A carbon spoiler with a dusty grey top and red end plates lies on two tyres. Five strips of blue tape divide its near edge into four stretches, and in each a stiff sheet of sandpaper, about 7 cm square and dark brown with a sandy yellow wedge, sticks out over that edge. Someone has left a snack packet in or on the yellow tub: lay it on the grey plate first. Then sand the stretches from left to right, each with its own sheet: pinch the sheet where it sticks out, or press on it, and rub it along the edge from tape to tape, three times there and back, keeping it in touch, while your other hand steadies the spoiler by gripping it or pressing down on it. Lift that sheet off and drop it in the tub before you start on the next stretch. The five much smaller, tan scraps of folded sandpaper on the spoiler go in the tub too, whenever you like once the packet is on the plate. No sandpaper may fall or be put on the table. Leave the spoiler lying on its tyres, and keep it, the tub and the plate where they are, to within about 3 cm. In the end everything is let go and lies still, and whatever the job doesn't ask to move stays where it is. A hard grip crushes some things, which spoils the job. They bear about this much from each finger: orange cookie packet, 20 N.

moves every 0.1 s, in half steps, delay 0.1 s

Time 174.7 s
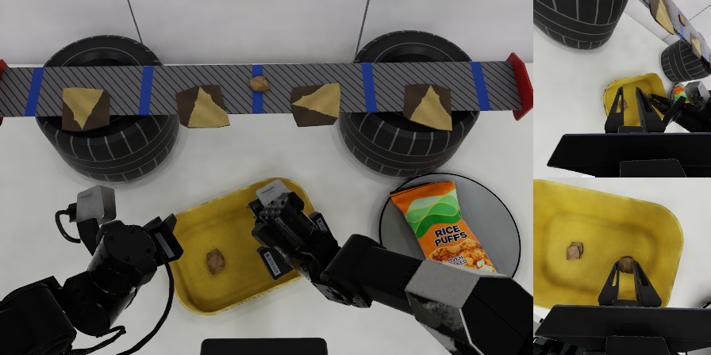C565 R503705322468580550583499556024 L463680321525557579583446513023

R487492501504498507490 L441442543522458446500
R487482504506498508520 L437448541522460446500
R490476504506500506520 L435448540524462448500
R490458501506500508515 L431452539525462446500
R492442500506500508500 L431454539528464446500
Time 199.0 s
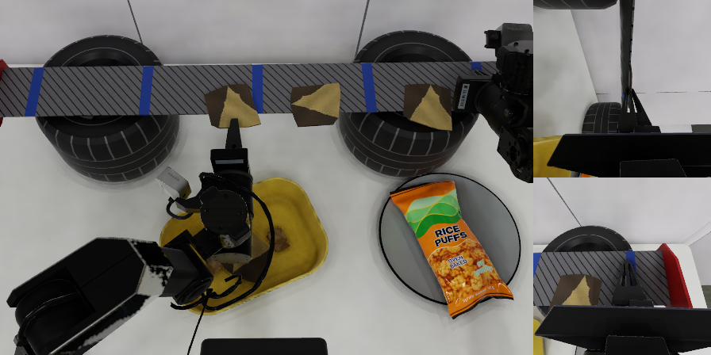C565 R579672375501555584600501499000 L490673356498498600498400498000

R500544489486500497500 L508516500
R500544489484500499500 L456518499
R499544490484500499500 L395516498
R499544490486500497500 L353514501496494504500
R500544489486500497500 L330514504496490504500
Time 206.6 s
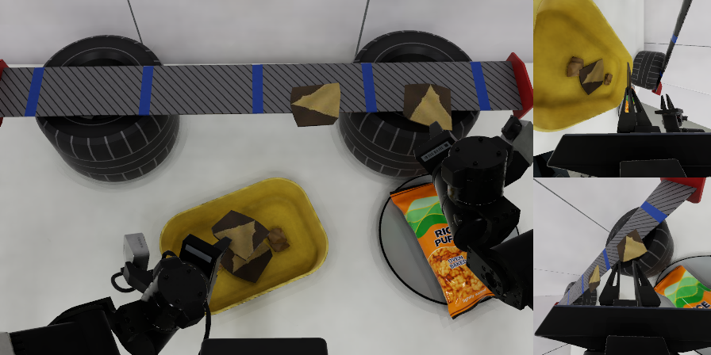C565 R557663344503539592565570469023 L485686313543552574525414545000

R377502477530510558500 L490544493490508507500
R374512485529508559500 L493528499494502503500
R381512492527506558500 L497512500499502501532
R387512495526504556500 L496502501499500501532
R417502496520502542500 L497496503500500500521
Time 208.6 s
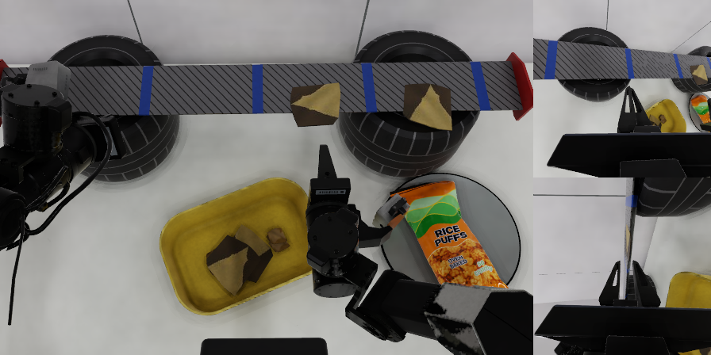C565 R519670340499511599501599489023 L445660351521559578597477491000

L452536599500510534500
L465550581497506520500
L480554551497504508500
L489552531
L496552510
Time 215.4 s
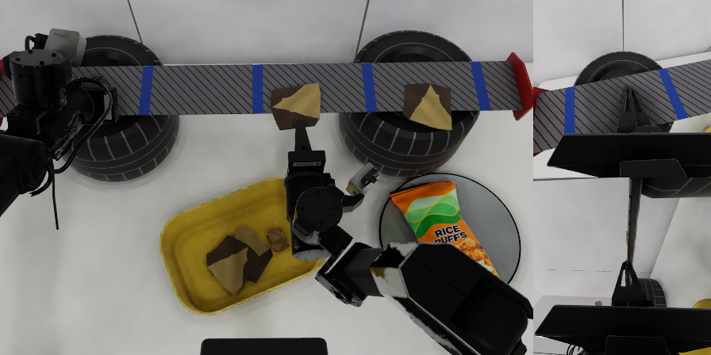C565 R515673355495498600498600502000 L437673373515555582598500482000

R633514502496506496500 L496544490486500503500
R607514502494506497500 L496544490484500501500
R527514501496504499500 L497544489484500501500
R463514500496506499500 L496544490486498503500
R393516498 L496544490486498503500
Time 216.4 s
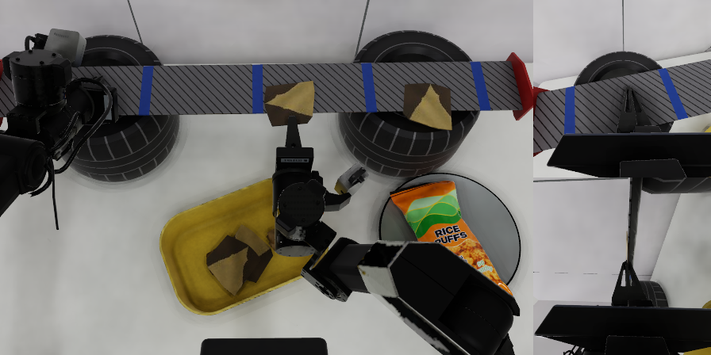C565 R509673356501499600499600501000 L437673373515555582598500483000

R470514496 L496544490486500503500
R535514496 L496544490486498503500
R599514497 L496544490486498503500
R640514504496504496500 L499544490486500503500
R658514505496506496500 L496544490486500503500
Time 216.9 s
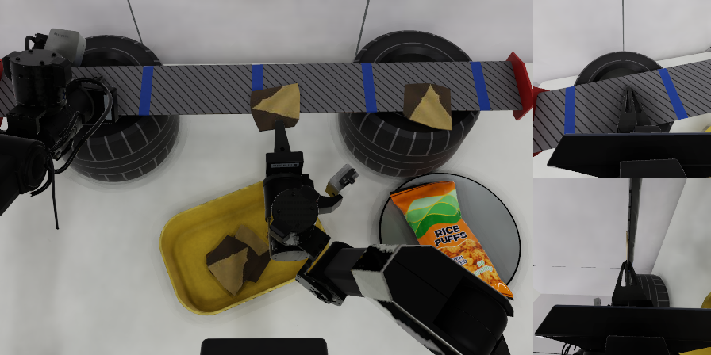C565 R508673355495498600498600502000 L437673373515555582598500483000

R660514503497506497500 L496544490484500501500
R633514502497506497500 L496544490484500501500
R607514502494508497500 L496544490486498503500
R527514501494504497500 L496544490486498503500
R463514500496504499500 L499544490486500503500
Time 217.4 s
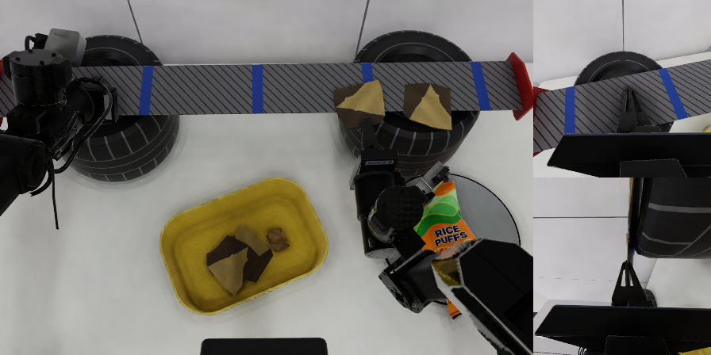C565 R537673356497498600499600502000 L437673373515555582598500483000

R398514498 L496544490486500503500
R359516495496496499500 L496544490484500501500
R342516495496494496500 L496544490484500501500
R342514495497494497500 L496544490486498503500
R368514494497494497500 L497544492486500503500
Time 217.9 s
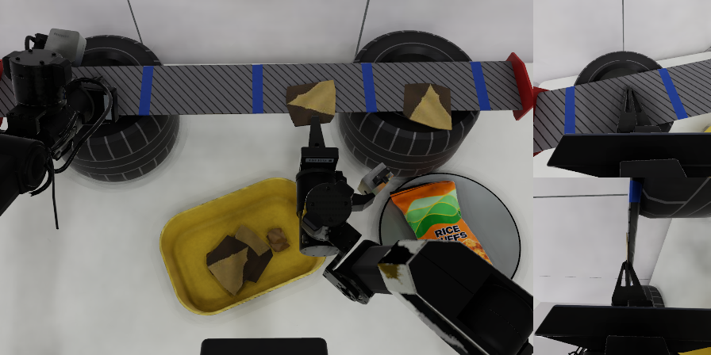C565 R514673356502498600499600502000 L437673373515555582598500483000

R394516493497494497500 L497544492486500503500
R441514495 L497544492486500503500
R473514496 L499544490484500501500
R490494496 L499544490484500501500
R490474493 L497544492486500503500
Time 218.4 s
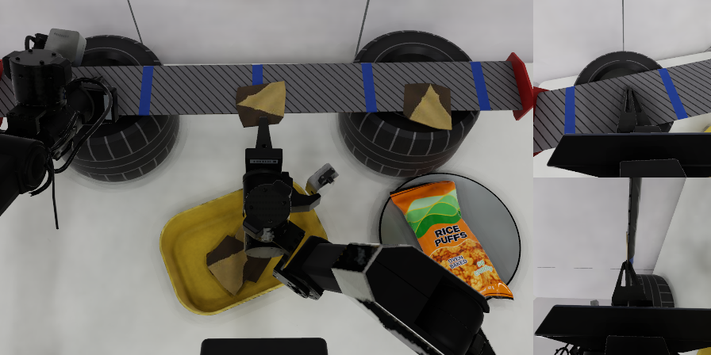C565 R498673356500499600499600501000 L437673373515555582598500483000

R491462486 L496544490486500503500
R494456480 L497544492486500503500
R496468484 L497544492486500503500
R496488493 L497544492486500503500
R496498496 L497544492486500503500
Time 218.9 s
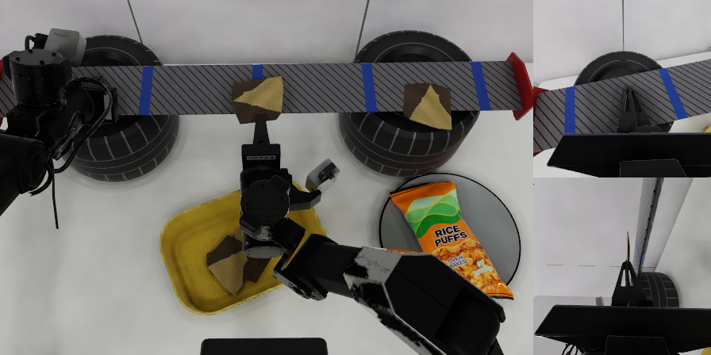C565 R497667353498500600500600500000 L437673373515555582598500483000

R496502496 L499544490486500503500
R496502496 L499544490486500503500
R496502499 L497544492487500501500
R496502499 L496544490486500503500
L496544490484500501500
L497544489484500501500
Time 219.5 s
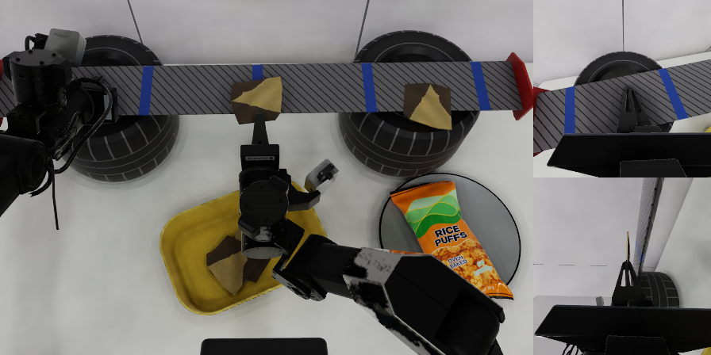C565 R497667353498500600500600500000 L437673373515555582598500482000

L496544490486498503500
L496544490486498503500
R500498483 L499544490484500501500
R503498466 L496544490484500501500
R502502432490490499500 L496544490486500503500
R504496408483482500500 L496544490486500503500
R507504400472470497500 L496544490484500501500
R509520402462460496500 L496544490486498503500
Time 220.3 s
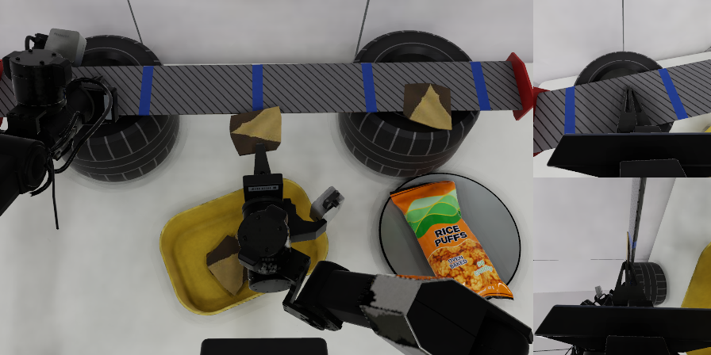C565 R497669339490510599502600490000 L437673373515555582598500482000

R517544418458458489500 L496544490486498503500
R518558428458458486500 L499544490484500501500
R517574446462462485500 L496544490486500503500
R515582462465464482500 L496544490486500503500
R514574480472472483500 L497544489484500501500
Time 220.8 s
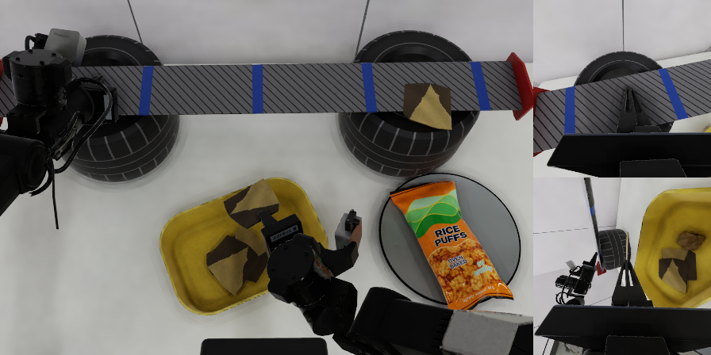C565 R498683320458546578521589460000 L437673373515555582598500482000

R511562491480482486500 L499544490484500501500
R507542499490490493500 L496544490486498503500
R506530500494496494500 L496544490486498503500
R504510501499498499532 L496544490486500503500
R501498501499500501532 L496544490486500503500
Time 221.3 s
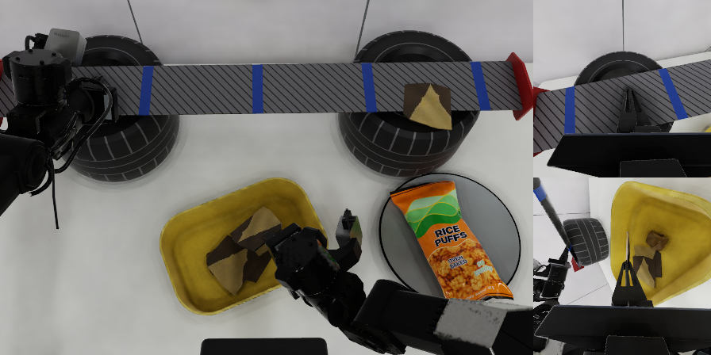C565 R499694317453559566535581453005 L437673373515555582598500482000

R503492503499500501522 L497544489484500501500
R503492503 L499544490484500501500
R508476500501502501500 L496544490486498503500
R514462494503504503500 L496544490486500503500
R538434498510512507491 L497544489486500503500
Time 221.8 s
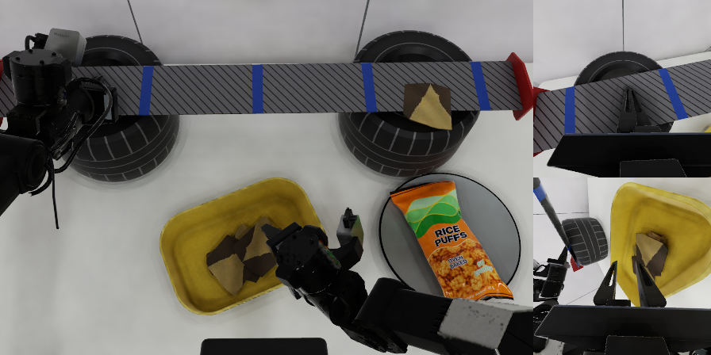C565 R500692317454559566535580452032 L437673373515555582598500482000

R562418505514520511491 L499544490486500503500
R592420524521526515495 L499544490484500501500
R613436539526532514500 L496544490484500501500
R625454550527536513500 L496544490486498503500
R626460555527534513500 L496544490486498503500
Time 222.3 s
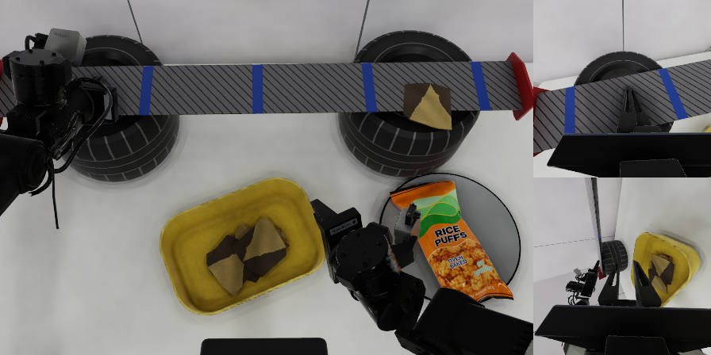C565 R519675322464543583518590461024 L437673373515555582598500482000

R630470559527534510500 L496544490486500503500
R632476557527536507500 L496544490486500503500
R628490553527536504500 L497544489484500501500
R623500549525532503500 L499544490484500501500
R592508535517524503500 L496544490486498503500
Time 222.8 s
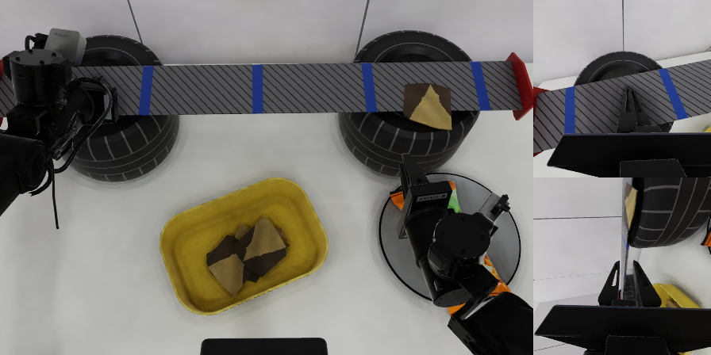C565 R550668337489517598502599483024 L437673373515555582598500482000

R565512525508518500500 L496544490486498503500
R531506511504508499500 L497544489486500503500
R513504504 L496544490486500503500
L496544490484500501500
L497544489484500501500
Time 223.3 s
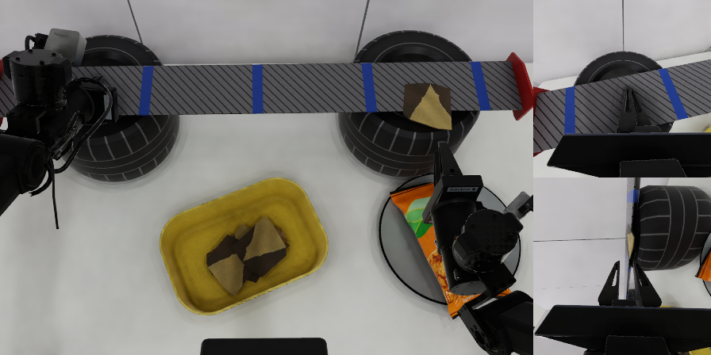C565 R560669341499511599500599489024 L437673373515555582598500482000

L496544490486498503500
L496544490486498503500
L497544489486500503500
L496544490486500503500
L496544490484500501500
R500504508503500500500 L497544489484500501500
R500508517 L496544490486498503500
R500516534506500500500 L496544490486498503500
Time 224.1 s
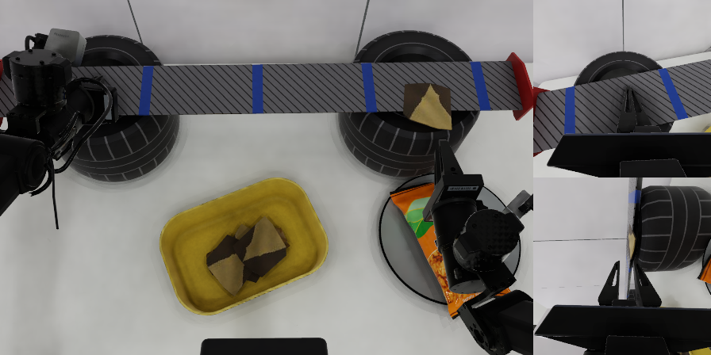C565 R560669342498509600500600491024 L437673373515555582598500482000

R499516547508500500500 L499544490486500503500
R502518549 L496544490486500503500
R502514547 L496544490484500501500
R502500541 L496544490484500501500
R500498537 L496544490486498503500
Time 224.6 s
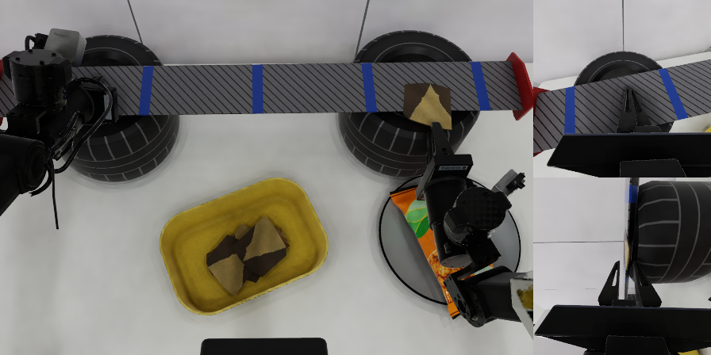C565 R560672352498506600500600494024 L437673373515555582598500482000

R500502528 L496544490486498503500
R500502520 L499544490486500503500
R500506511506500500477 L496544490486500503500
R499510504511500500477 L496544490484500501500
R500510500506500500491 L496544490484500501500
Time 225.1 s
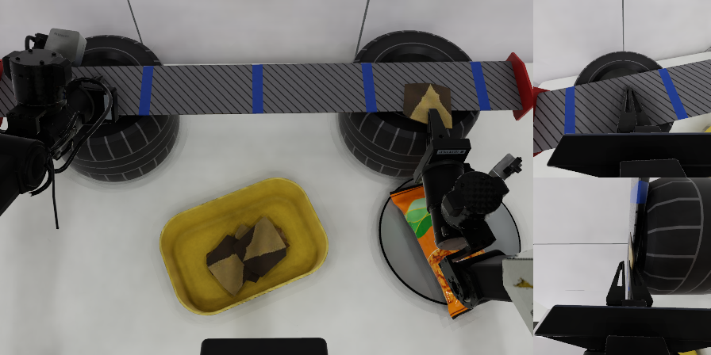C565 R560672357498501600500600499005 L437673373515555582598500482000

R500502497 L496544490486498503500
R500496497 L496544490486498503500
L499544490486500503500
L496544490486500503500
L496544490484500501500
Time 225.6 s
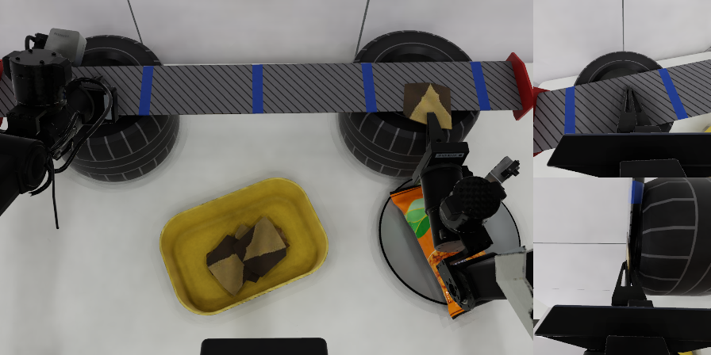C565 R560673357498500600500600500000 L437673373515555582598500482000

L496544490484500501500
L496544490486498503500
L496544490486498503500
L499544490486500503500
R477514497 L496544490486500503500
R453526493 L496544490484500501500
R414526493 L496544490484500501500
R388518496 L496544490486498503500
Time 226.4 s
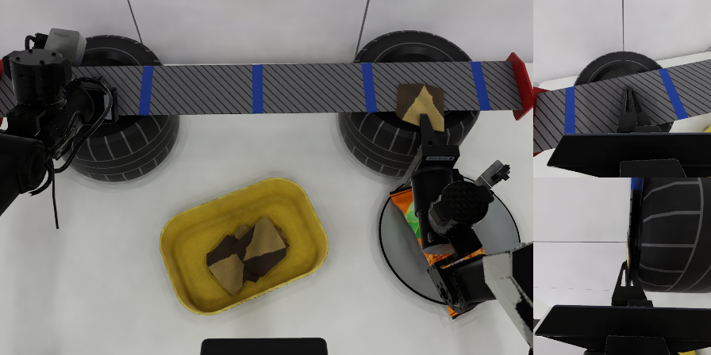C565 R556673357501498600499600502000 L437673373515555582598500482000

R391516496496494499500 L496544490486498503500
R412516498494494497500 L499544490486500503500
R484516499496496496500 L496544490486500503500
R542516500497496497500 L496544490484500501500
R605516502 L496544490484500501500
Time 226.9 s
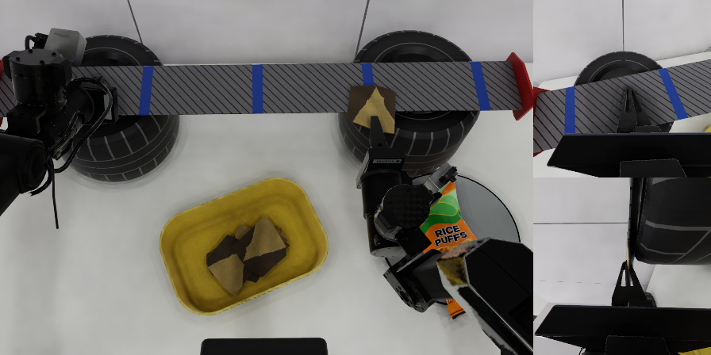C565 R540673356497497600499600503000 L437673373515555582598500482000

R646516504494506497500 L496544490486498503500
R664516502494508497500 L496544490486498503500
R664516502496508499500 L499544490486500503500
R640516501494510500500 L496544490486500503500
R615516501494510500500 L496544490486500500500
